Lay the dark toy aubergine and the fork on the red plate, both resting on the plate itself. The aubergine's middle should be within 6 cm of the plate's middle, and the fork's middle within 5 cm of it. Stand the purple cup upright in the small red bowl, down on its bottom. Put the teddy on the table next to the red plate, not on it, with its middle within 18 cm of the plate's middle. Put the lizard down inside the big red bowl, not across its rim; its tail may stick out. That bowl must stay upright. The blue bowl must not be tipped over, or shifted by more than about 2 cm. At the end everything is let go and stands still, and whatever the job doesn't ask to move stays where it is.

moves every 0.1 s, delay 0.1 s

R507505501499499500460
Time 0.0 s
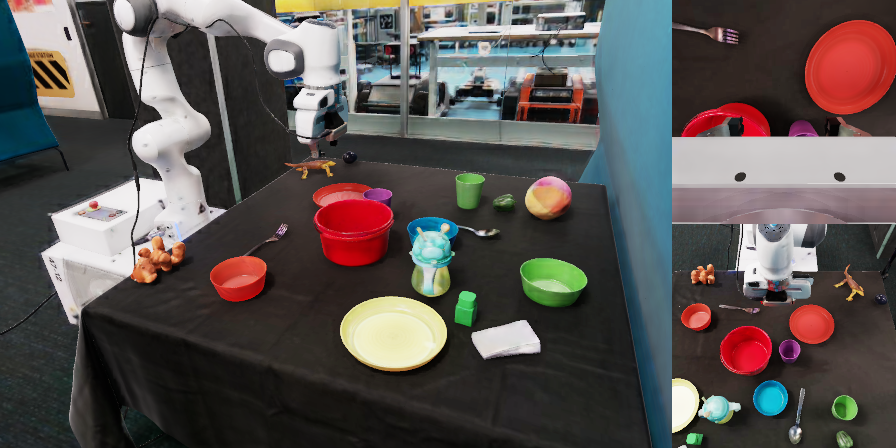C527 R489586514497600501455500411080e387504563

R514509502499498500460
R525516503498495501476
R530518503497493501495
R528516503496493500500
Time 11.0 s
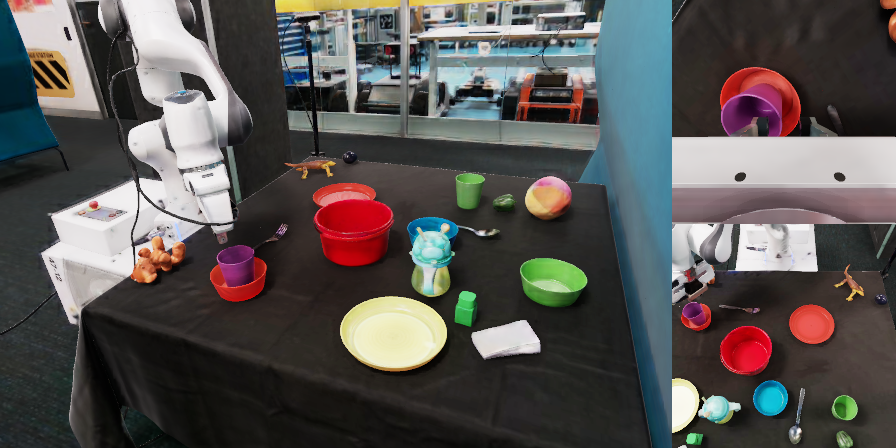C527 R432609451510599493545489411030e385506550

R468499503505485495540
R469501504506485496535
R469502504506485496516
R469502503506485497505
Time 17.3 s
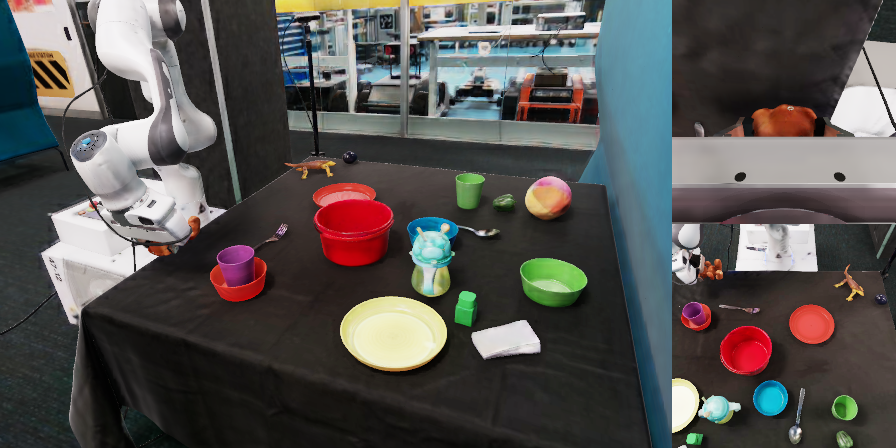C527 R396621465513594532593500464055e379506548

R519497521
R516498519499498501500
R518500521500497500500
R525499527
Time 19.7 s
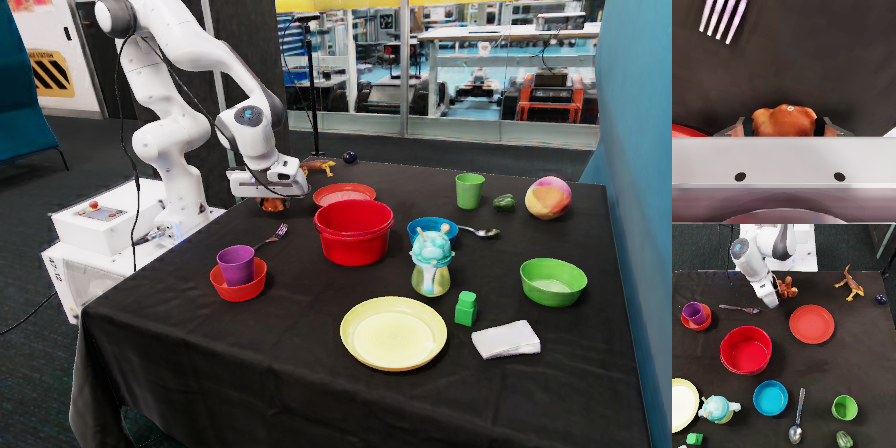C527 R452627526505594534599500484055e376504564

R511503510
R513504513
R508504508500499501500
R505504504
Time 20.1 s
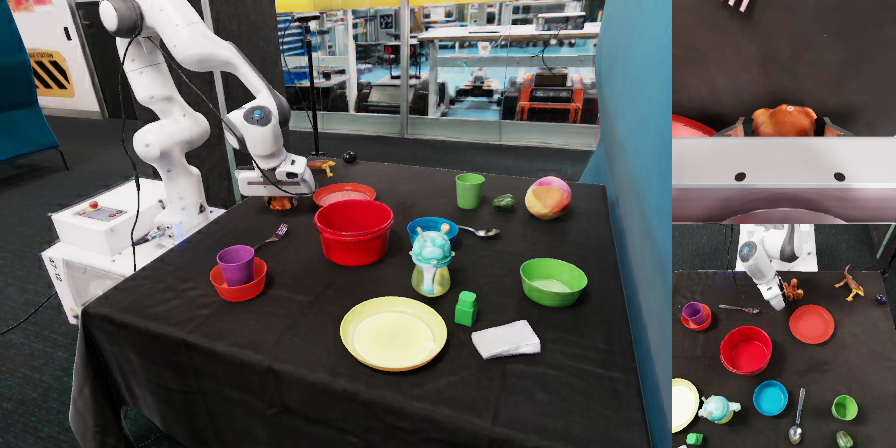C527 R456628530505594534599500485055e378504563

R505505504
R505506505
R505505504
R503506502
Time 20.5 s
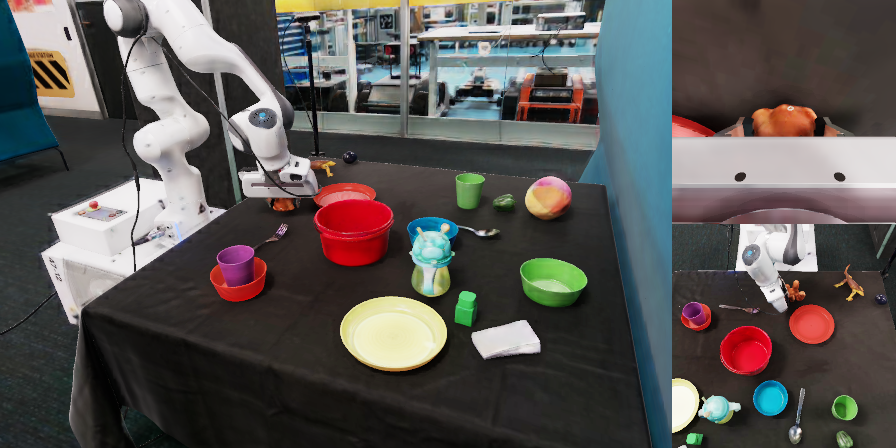C527 R457630532504594534599501486055e381504563

R502507501
R501506500
R501503500500500499526
R501501501500500499526
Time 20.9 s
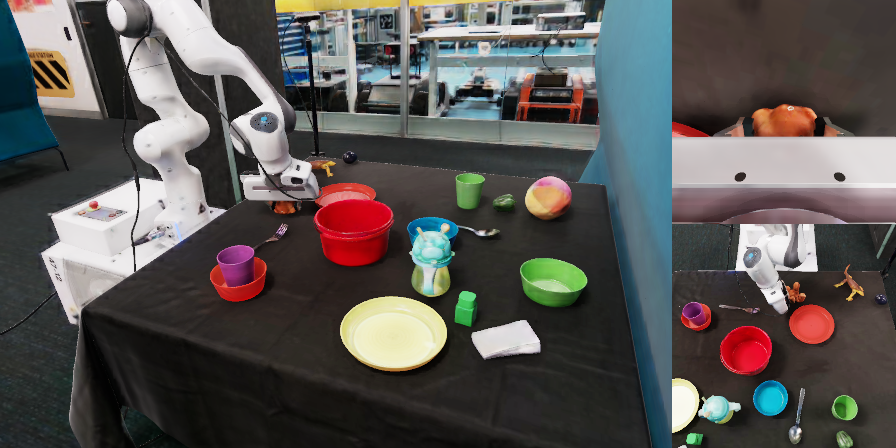C527 R458632532504594534599501486061e383504562

R501501501501500500514
hold
hold
hold
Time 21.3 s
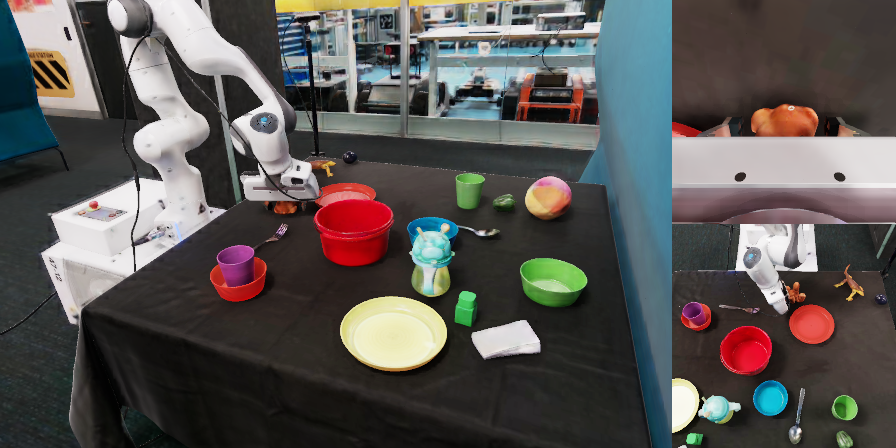C527 R458632532504594534599500486080e383504562

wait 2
R500491500
R500482500
R498470496499501500500
R496466493
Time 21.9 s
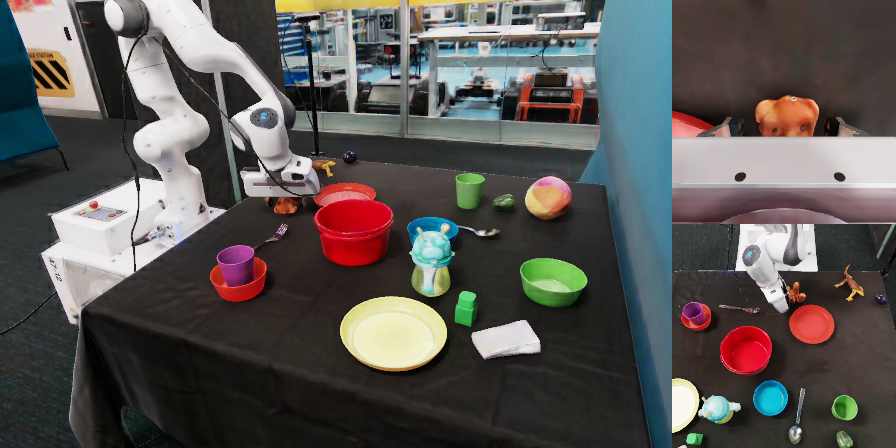C527 R458628532505594534599500486080e380504563

R493477481495506501500
R492490472493510502500
R490500467491511503495
R491499469492511503495
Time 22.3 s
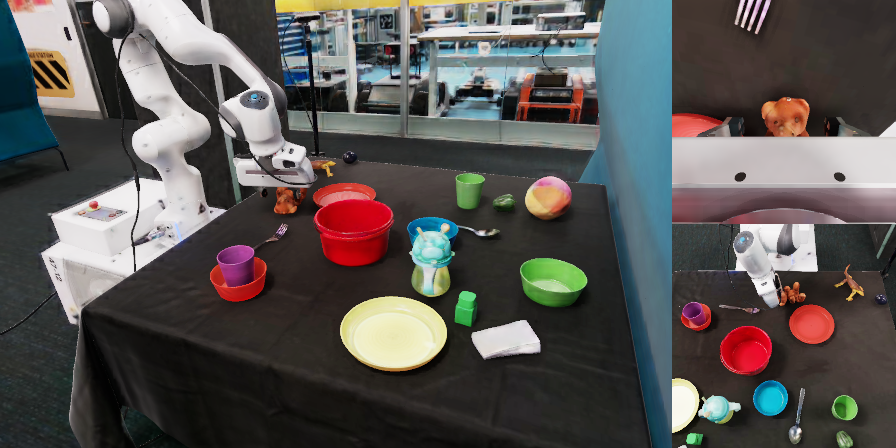C527 R456619523507596527597500475079e373504566

R492498468492511503492
R492499468492511503492
R493501467492511504492
R493501471492510504492
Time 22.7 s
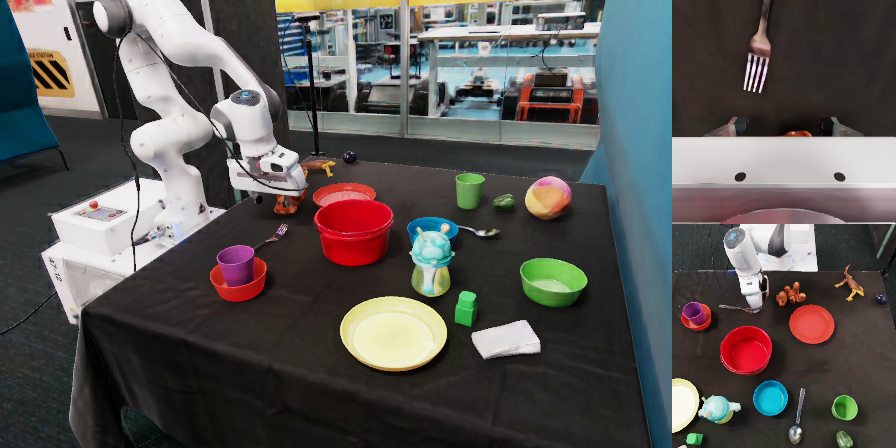C527 R452619509507599515591500459068e374504566

R496500482495506502492
R497501486496505502492
R496502485496506502492
R496503483496505503492
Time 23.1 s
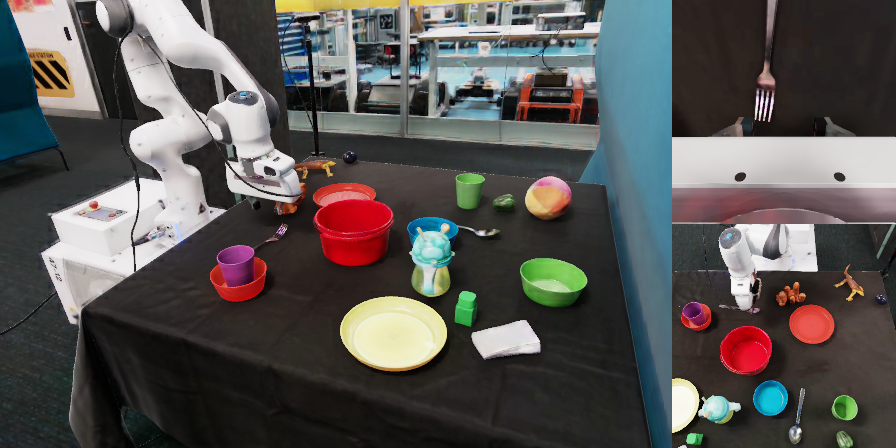C527 R450619501504600508587500450055e377504565

R497503487497504502492
R499501492498503501492
R499501494498502501493
R498502494498502501500
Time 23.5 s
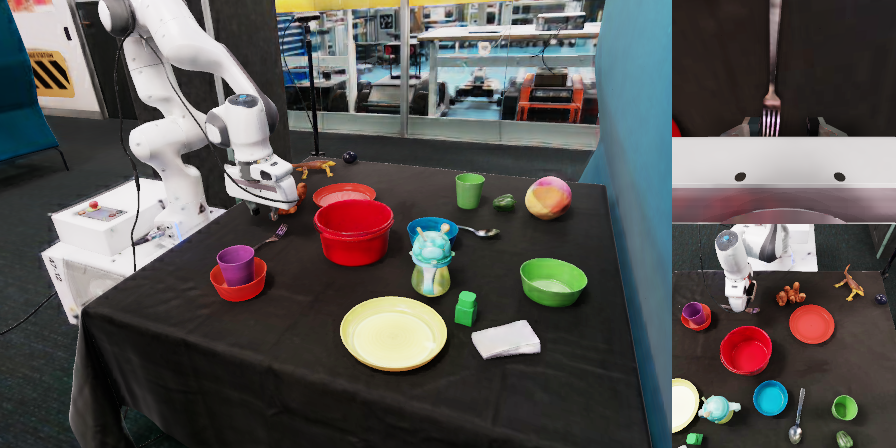C527 R449620496503600504584500445043e379504563

R499503493498503502500
R498503492498503502500
R499502493498502501500
R499501495
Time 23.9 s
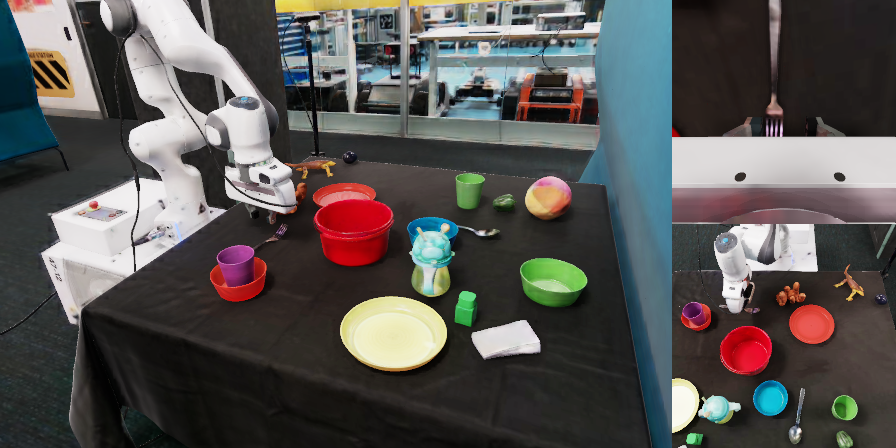C527 R448621493501600502582501442041e381504562

R499501498
hold
hold
hold
hold
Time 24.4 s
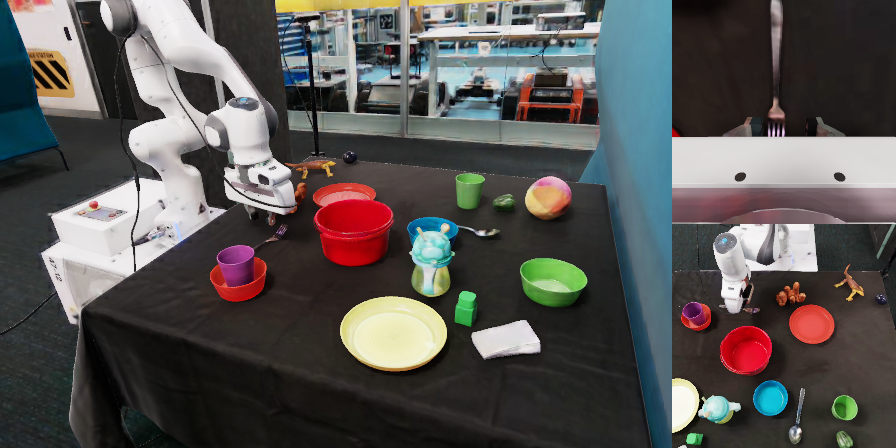C527 R448622493501600501581500442041e381504561

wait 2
R498505492499501501500
R496510485499502501500
R497520482
R498524485
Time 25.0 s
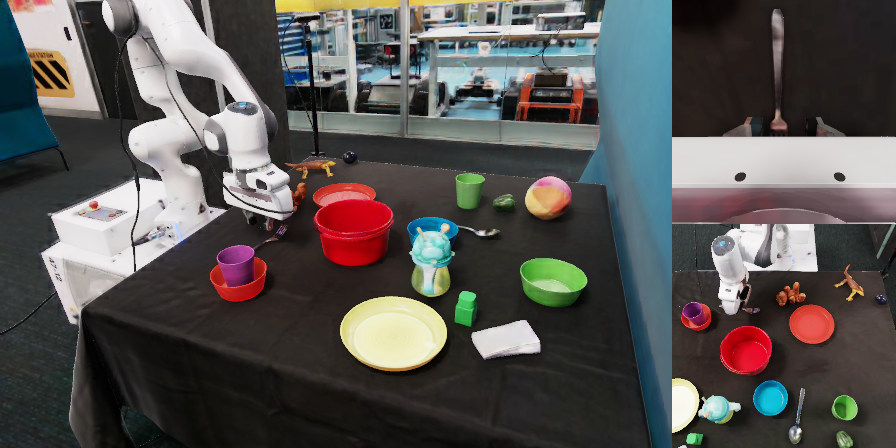C527 R447625489500600500580500440041e384504559

R500523492
R500519497
R501512500
R501509500
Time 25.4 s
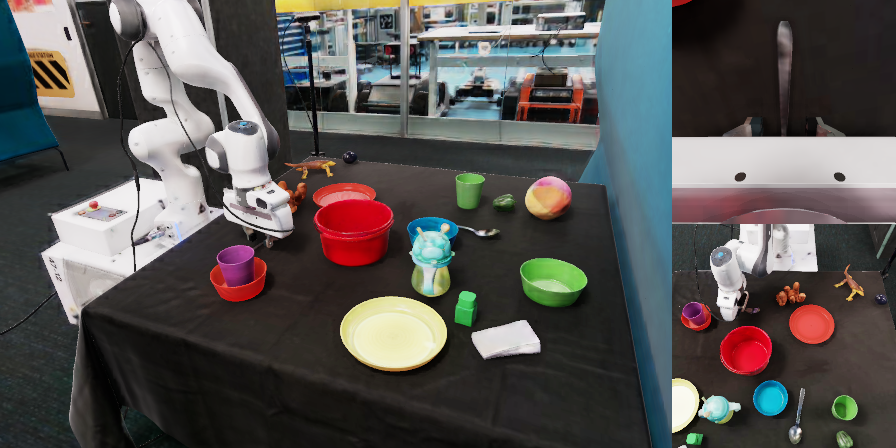C527 R446634486500600500580501440041e391506552

R501504500500500500460
R501502500500500500460
R501500500500500500476
R500500500500500500494
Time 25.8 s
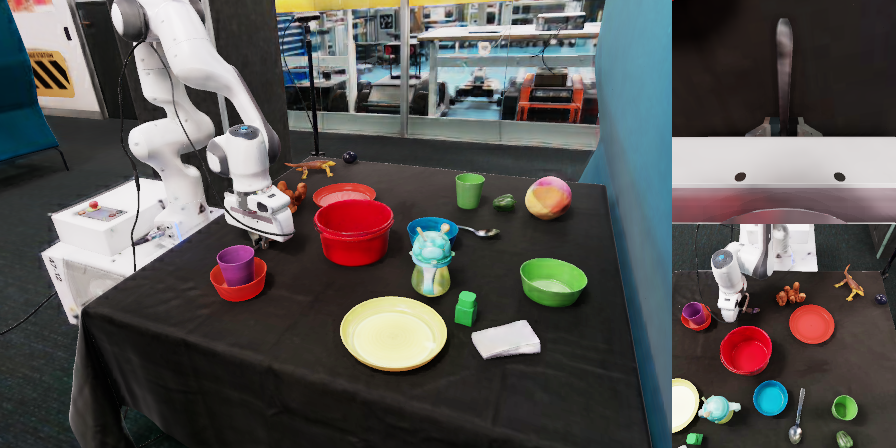C527 R447635486500600500580500440007e392506551

R500500500500500500494
R500500500500500500494
R500493500
R500487500
R501477501
R501473502
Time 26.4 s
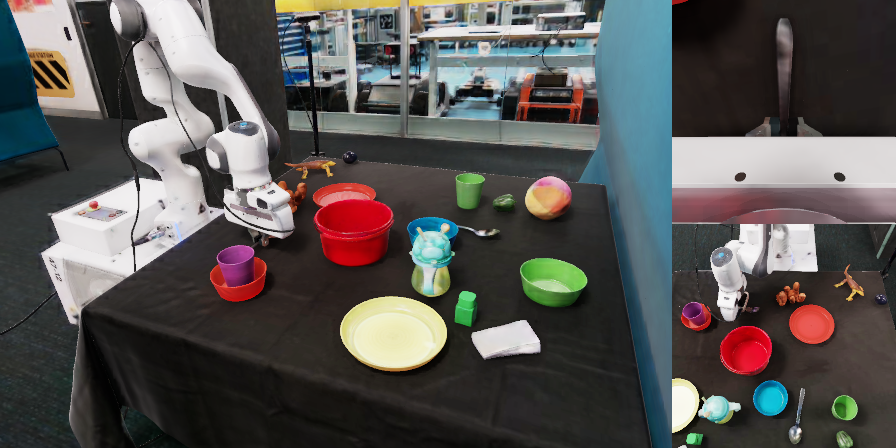C527 R447632486500600500580500441007e390506553

R502478503499500501494
R503485504
R502494503
R500497501
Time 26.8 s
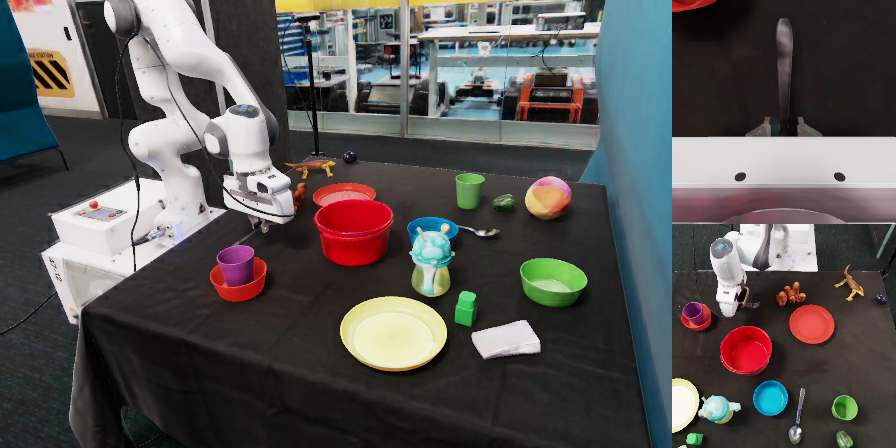C527 R448624487499600499580500441007e385505558

hold
hold
hold
R504491503
R507484507
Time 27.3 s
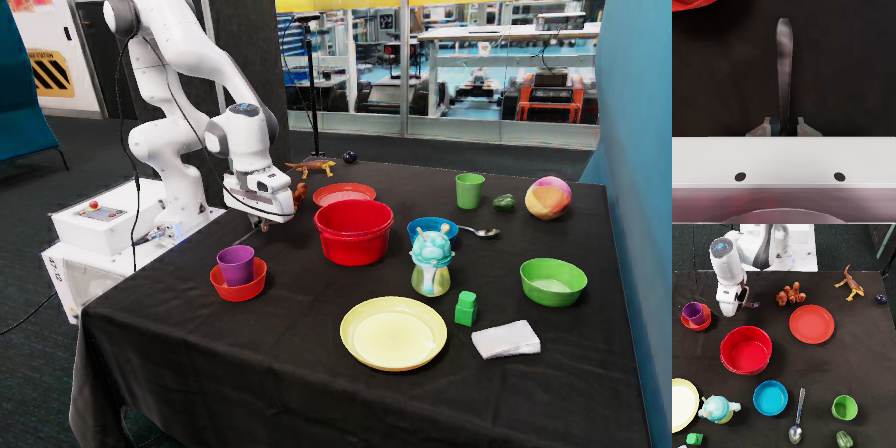C527 R448624487499600499580500441007e384504558

R514479515499500501494
R518480520
R523487523498500501494
R524493524
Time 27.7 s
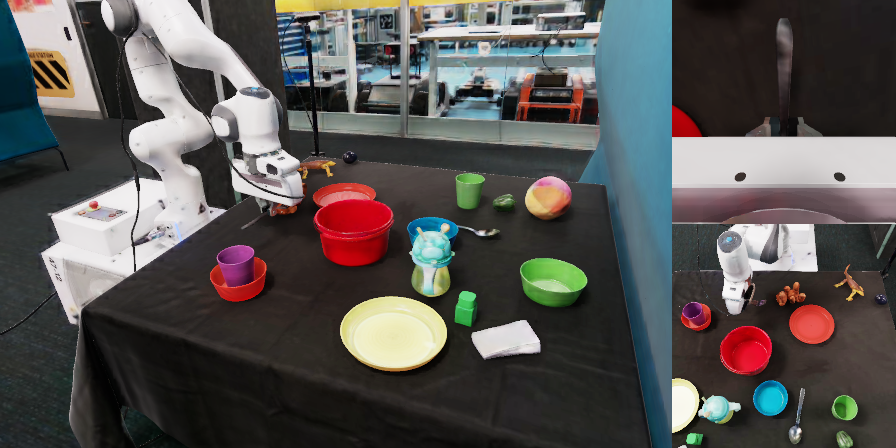C527 R454616493498600498581500441007e381504563

R522497523499501501494
R523499523499501502494
R524501522
R524504522499500501494
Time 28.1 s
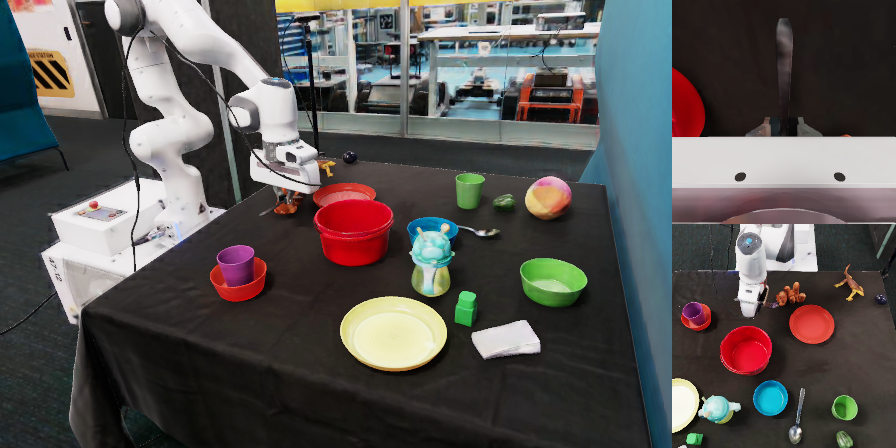C527 R464614503497600496580500440007e382504564

R523506522498500501494
R524507523
R524508523
R524508521499500501494
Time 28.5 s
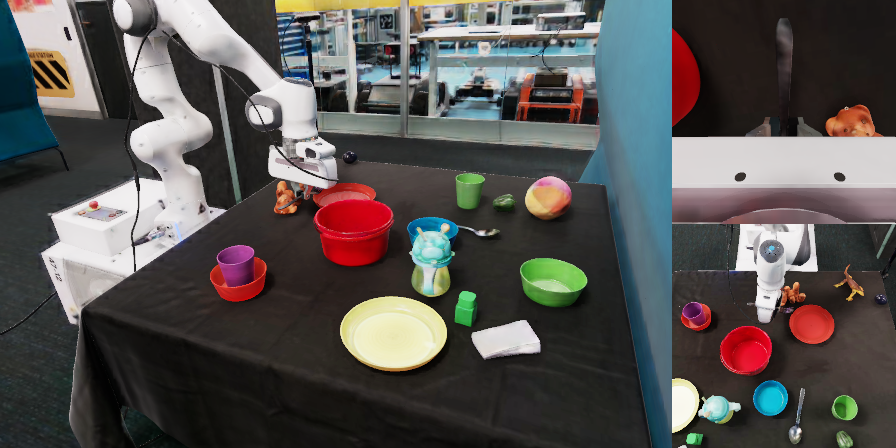C527 R473616514496600494580500441007e387504564

R524508521
R524509523498500501494
R524509523
R524509522498500501494
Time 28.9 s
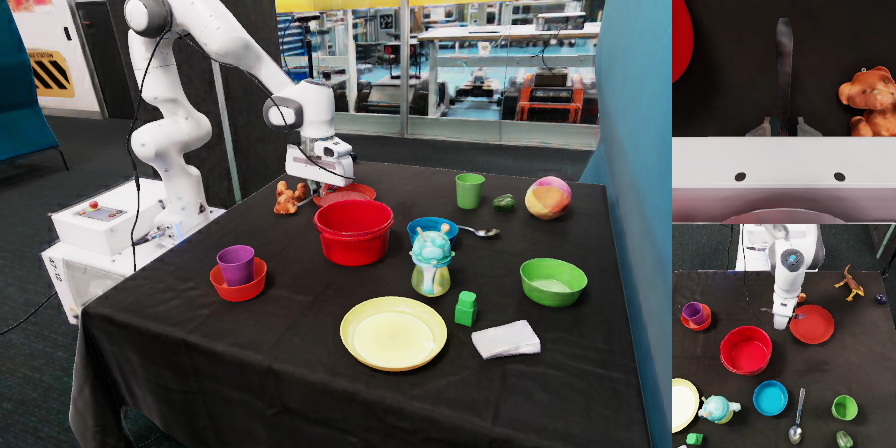C527 R483620523494600492581500441007e393505562

R523509522
R523510522499501502494
R523510521
R523510521499500501494
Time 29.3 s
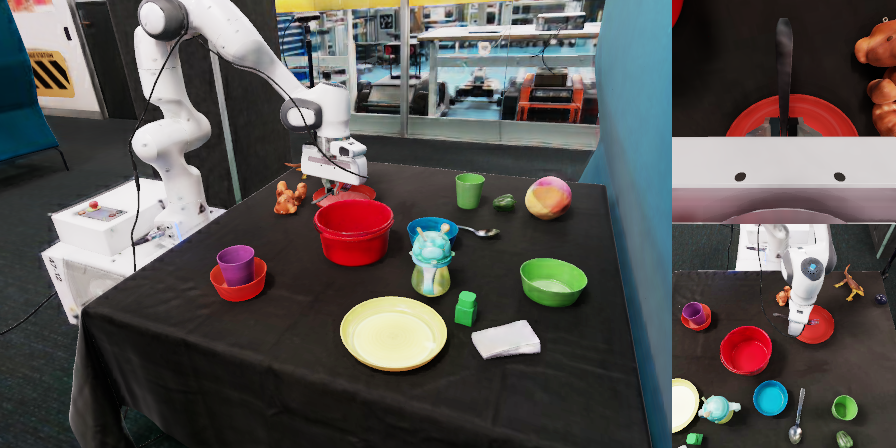C527 R492623532493599491580500440007e400507560

R513507512
R510506509
R510505509499500501494
R513507512
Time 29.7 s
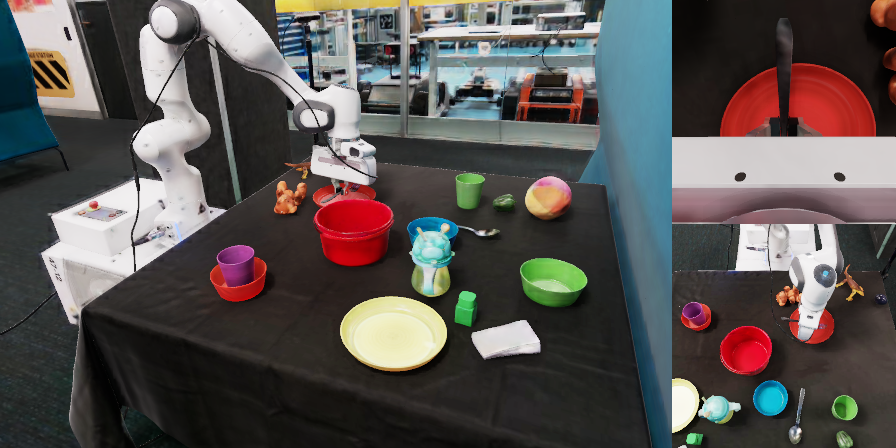C527 R498626538492599490580500441007e406509559

R508505507
R504505503
R503507503
R504509504
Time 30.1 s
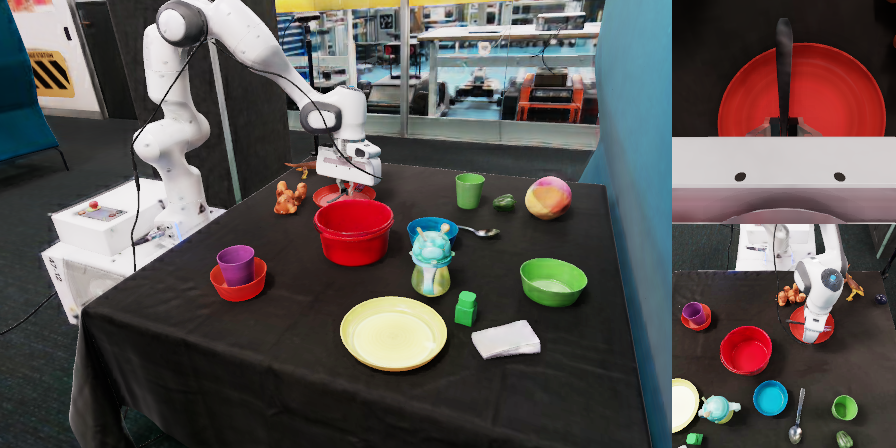C527 R501628541491599489581501441007e409511558

R505508504
R503504502
R502505502
R501507501
